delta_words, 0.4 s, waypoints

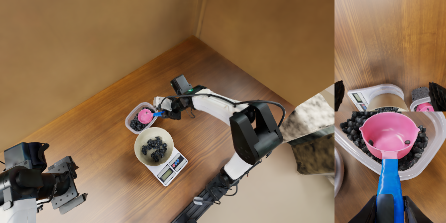R -15 684 310, -58 81 1, 0 -1 100, 24. L -287 556 10, 2 100 7, -51 -5 86, 95. Camera 766, 0 90 43, 100 0 0

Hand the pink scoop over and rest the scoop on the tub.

R down 3 tipaway 0 close 24 L right 0 open 1
